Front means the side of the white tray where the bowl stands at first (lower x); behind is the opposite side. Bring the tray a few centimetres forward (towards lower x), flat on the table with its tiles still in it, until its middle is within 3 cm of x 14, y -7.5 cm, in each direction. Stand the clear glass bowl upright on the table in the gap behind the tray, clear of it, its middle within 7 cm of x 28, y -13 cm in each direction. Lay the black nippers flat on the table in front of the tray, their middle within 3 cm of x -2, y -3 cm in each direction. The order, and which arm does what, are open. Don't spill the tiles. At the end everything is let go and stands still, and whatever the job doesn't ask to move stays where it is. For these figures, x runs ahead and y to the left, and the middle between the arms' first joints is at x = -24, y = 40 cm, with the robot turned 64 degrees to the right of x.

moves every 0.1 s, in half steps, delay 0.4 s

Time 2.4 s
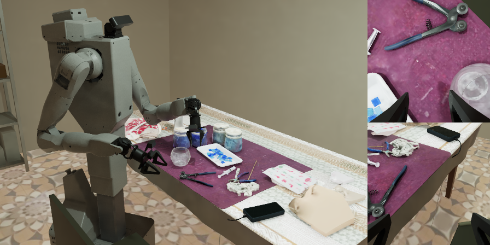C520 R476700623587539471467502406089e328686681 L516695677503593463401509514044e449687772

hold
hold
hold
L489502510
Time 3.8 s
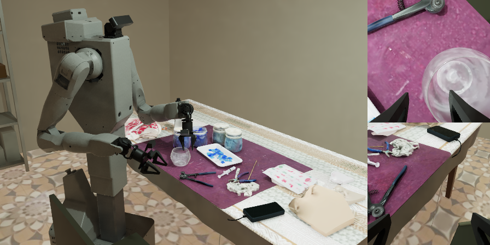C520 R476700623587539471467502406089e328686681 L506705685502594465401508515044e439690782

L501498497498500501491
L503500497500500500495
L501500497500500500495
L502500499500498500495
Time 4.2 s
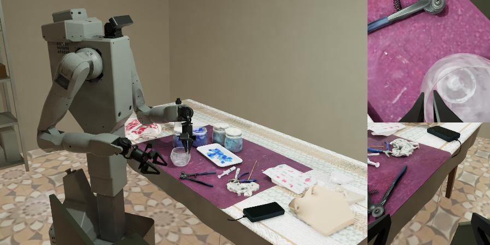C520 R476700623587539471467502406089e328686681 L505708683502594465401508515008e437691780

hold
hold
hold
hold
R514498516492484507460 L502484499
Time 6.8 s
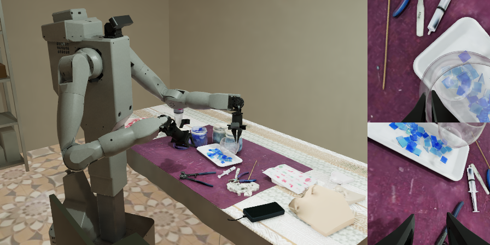C520 R511693676562570534571468437035e381683616 L575698696498594466404507525006e486661772

R652630576359310580500e937268627 L525482499
R643622554363324574500e902280631 L513484501
R635612531369338567500e869296633 L502488495
R626600511375352561500e832310634 L501490497
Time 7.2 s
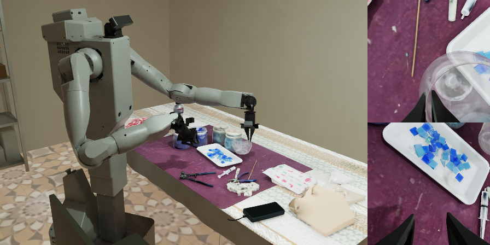C520 R517696686550576541584468457035e397677612 L590697697498594466404507526006e494651765

R615586494381366554500e795328630 L501490497
R605570478391384546500e756344623 L502490499
R594552466403402538500e716362612 L501492497
R584530456416422531500e676382595 L501494497
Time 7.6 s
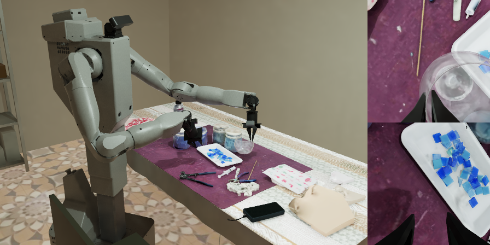C520 R521702696532585542595472484035e416669613 L593697697497594466404507527006e496648763

R570512453432442523500e633404577 L499496498
R559494457452462513500e593428555
R542484474472480506500e552456532
R521486494491494499500
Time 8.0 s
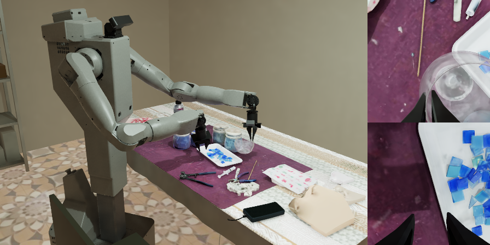C520 R527711700509596528596484522035e435659620 L593696697498594465404508527006e496648763

R505496496
R496508495
R498506494
R500502496
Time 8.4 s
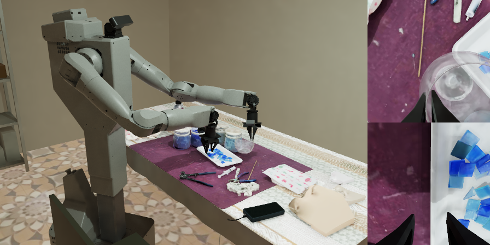C520 R536711696498600504589500545035e450649629 L593695697498594465404508527006e496648763

R499502498
R506524500
R513544501
R509556501
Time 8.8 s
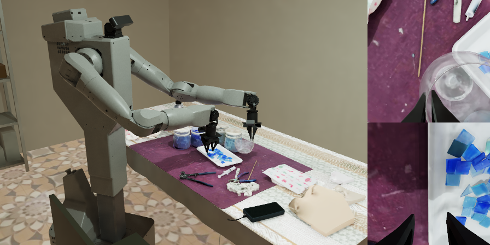C520 R536711696499600503589500545035e450649629 L593695697498594465404508527006e496648763

R498554507
R496530508501500502495
R498510507503500501495
R501500502500500500492
R503498501500500500492
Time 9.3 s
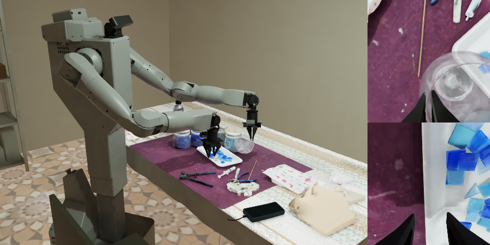C520 R538719694499600503590500544035e450650631 L593695697498594465404508527006e496648763

R503498501500500500492
R503498501500500500492
R500498500500500500492
R500500500500500500492
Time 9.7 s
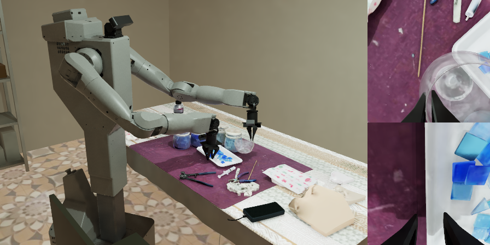C520 R536722695498600503590501545026e450652632 L593696697498594465404508527006e496648763

R500500500500500500494
R500498500500500500495
R500500500500500500495
R500500500500500500506
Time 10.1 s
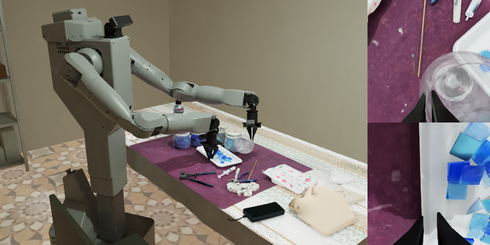C520 R537722695498600503590500544014e450652633 L593696697498594465404508527006e496648763

hold
hold
hold
hold
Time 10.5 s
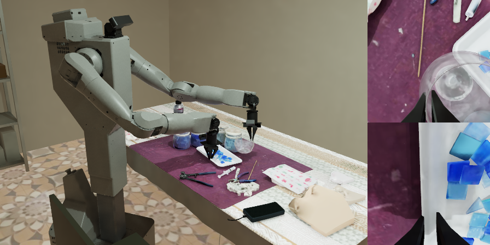C520 R537722695498600503590500544013e450652633 L593696697498594465404508527006e496648763

R495500491500494500500
R487500483500490500500
R478500470500486500500
R471502457500484500500
R468504448498482501500
R467506446499482503500
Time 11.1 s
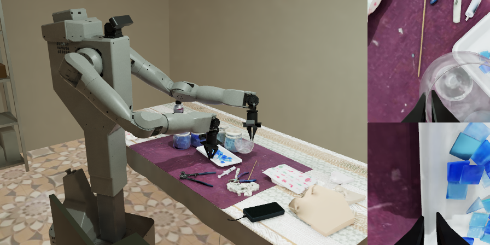C520 R537722695498600504589500546013e449652632 L593696697498594465404508527006e496648763

R474504458499486503500
R479502467498488501500
R487502483498492501500
R493502494e500490489
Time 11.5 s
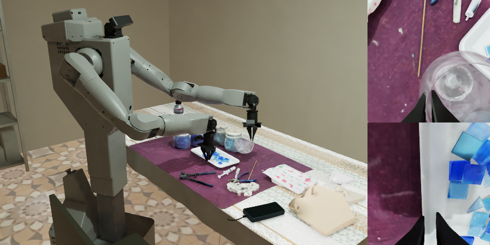C520 R532721689498600504582499557012e446651624 L593696697498594465404508527006e496648763

Re502492495
hold
hold
hold
